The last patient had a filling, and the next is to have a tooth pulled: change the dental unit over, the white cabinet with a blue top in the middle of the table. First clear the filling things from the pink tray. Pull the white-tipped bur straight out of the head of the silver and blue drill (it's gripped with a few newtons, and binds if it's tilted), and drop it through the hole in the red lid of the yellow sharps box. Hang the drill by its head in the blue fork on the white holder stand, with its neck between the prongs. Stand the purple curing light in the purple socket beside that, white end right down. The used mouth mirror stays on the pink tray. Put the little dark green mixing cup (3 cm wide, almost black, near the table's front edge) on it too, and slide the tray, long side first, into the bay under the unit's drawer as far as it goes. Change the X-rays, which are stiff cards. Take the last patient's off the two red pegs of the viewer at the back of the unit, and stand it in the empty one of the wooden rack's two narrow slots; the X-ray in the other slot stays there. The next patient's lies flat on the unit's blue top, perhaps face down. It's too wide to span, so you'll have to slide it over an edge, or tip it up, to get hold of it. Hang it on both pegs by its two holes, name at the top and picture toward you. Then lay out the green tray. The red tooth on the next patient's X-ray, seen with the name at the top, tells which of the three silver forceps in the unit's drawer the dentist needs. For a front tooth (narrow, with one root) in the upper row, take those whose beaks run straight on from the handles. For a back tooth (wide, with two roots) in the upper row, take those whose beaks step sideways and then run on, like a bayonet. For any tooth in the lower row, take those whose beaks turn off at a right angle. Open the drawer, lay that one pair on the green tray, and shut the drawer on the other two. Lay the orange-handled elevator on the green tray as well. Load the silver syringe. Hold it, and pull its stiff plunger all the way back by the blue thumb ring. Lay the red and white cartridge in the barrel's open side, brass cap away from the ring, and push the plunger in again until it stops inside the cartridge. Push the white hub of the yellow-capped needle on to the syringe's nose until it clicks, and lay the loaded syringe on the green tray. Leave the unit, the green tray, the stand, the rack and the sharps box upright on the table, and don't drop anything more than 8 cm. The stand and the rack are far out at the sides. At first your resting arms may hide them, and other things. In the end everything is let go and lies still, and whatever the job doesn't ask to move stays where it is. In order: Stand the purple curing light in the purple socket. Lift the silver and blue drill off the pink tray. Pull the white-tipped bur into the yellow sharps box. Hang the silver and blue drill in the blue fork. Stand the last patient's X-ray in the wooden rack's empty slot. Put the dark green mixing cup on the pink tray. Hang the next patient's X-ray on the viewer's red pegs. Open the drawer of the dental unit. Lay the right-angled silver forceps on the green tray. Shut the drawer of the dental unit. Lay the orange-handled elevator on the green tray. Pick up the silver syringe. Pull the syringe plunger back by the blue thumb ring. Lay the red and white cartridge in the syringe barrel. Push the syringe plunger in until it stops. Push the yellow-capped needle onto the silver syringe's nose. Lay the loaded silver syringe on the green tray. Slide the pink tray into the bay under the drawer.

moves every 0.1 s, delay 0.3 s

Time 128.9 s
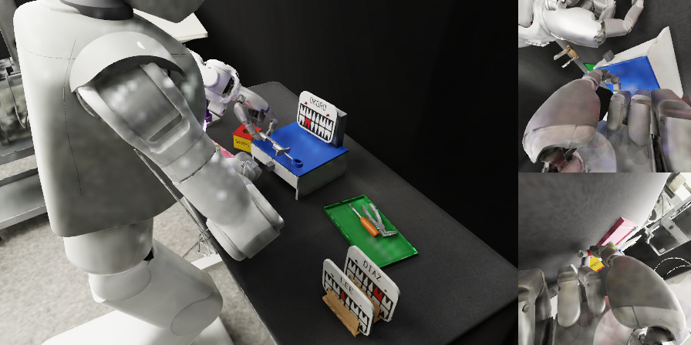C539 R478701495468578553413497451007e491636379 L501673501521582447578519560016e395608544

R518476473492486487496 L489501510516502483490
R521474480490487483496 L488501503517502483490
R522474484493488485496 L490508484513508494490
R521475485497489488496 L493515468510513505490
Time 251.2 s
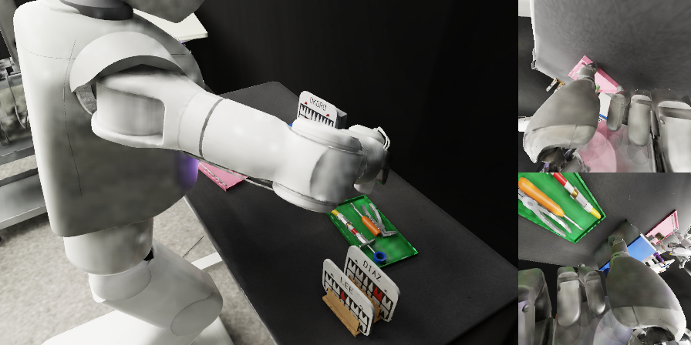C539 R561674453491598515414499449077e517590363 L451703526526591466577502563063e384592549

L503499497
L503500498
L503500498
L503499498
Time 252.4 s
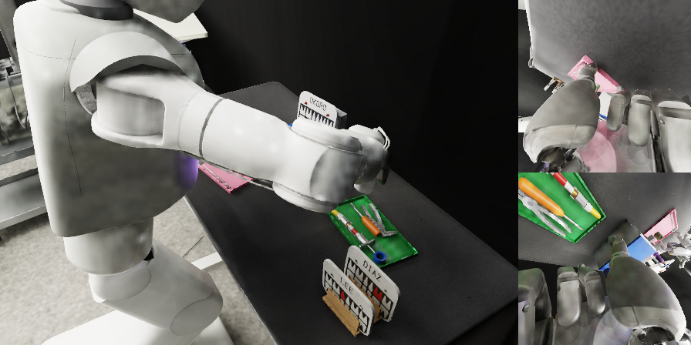C539 R561674453491598515414499449077e517590363 L454702523526591467576502565063e384594549

L502501497
L500500500
L500500500
hold
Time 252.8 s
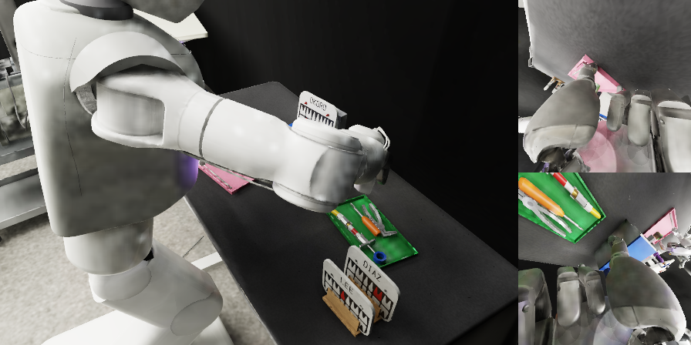C539 R561674453491598515414499449077e517590363 L455702522526590467576502565063e385594549

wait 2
L503500497499500499500
L506500494498500499500
L506501493498500499500
L503501496
L504500496498500499500
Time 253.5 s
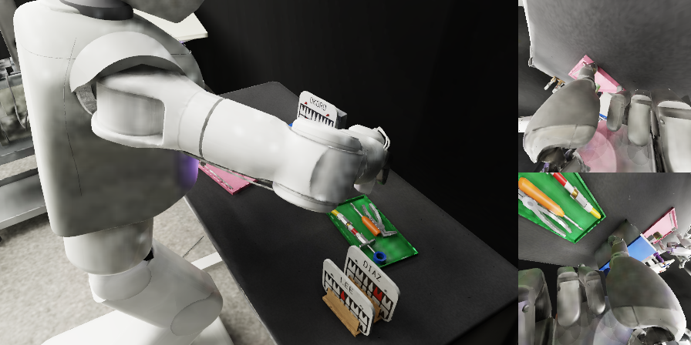C539 R561674453491598515414499449077e517590363 L456702521527590466576502565063e386594549

L506500494498500498500
L506500493498500498500
L504500495
L504500495499501499500
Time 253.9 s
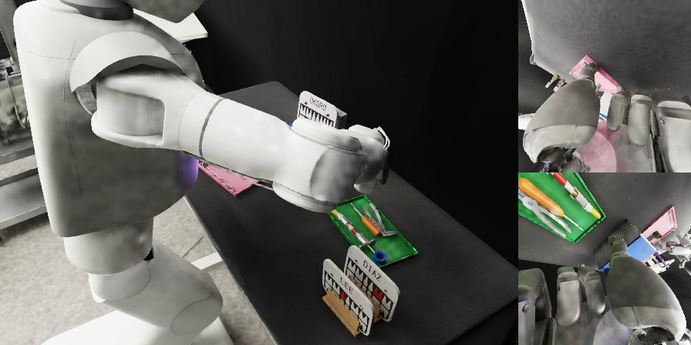C539 R561674453491598515414499449077e517590363 L458703519528589463576502565063e387596548

L506500494498501498500e498506498
L507500494e498507498
L501502496
L503501495499500499500
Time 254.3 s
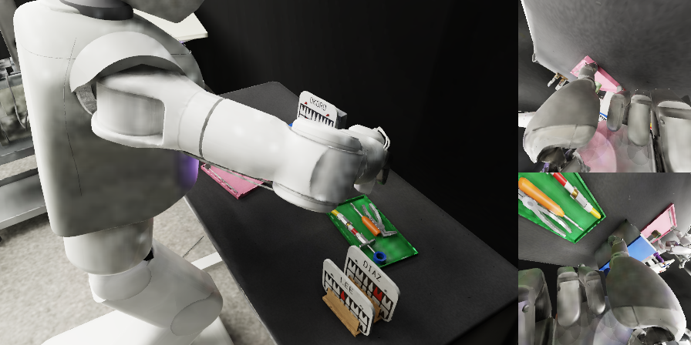C539 R561674453491598515414499449077e517590363 L459703517529588462577502564063e389597548

L505500494498501498500
L506500493498501498500
L504500496
L504500496
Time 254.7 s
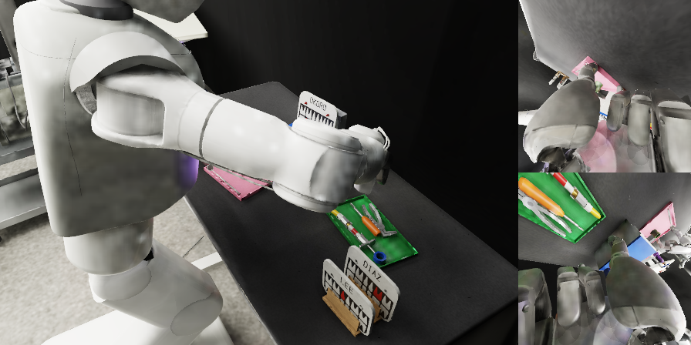C539 R561674453491598515414499449077e517590363 L462703515531586459577502564063e389599548

L506500494
L507500493
L505500495499501500500e497504498
L504499495e496504498
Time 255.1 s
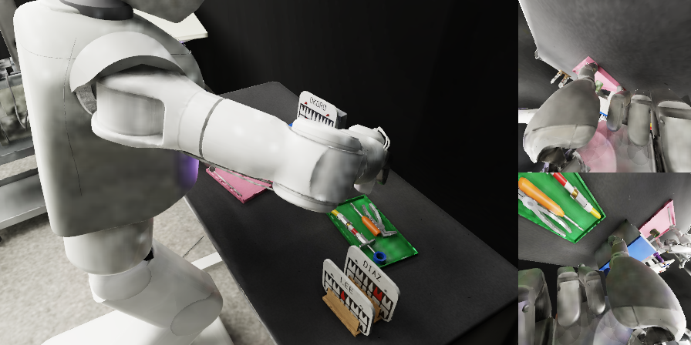C539 R561674453491598515414499449077e517590363 L464703512532585458577502563063e390600547

L503501494
L506500494
L504500495500501500500
L504500495
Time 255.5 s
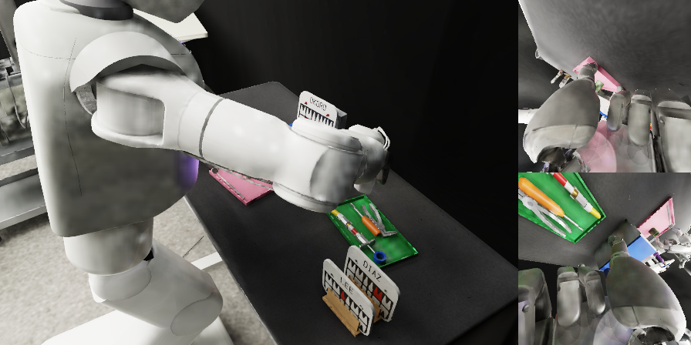C539 R561674453491598515414499449077e517590363 L466703510532585457578502563063e390602547

L506499494
L507499493500501500500
L504500495
L504500495
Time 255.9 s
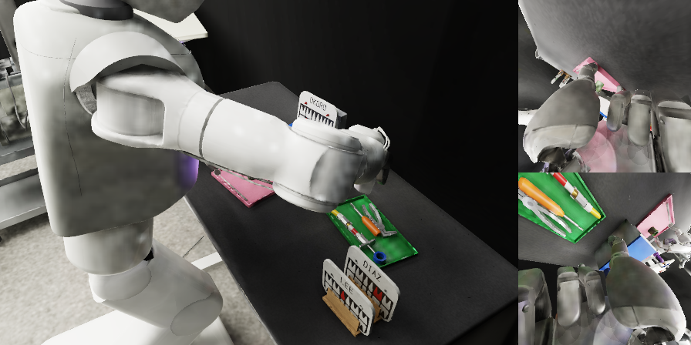C539 R561674453491598515414499449077e517590363 L468703508532585457578503562063e392602547

L506500494
L506500493
L504500495e498504498
L504500495e498504498
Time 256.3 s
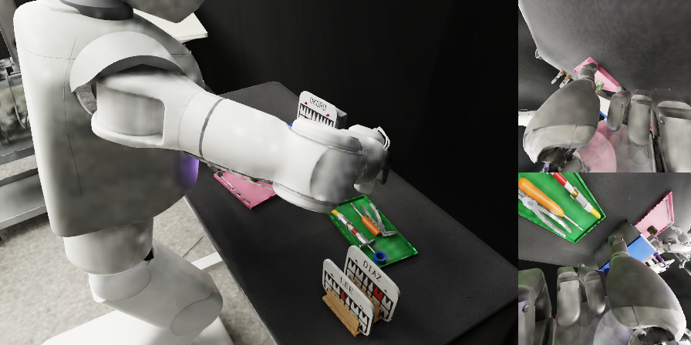C539 R561674453491598515414499449077e517590363 L470703506531585457579503562063e394603546

L503501494
L506499492
L504499495
L504500495
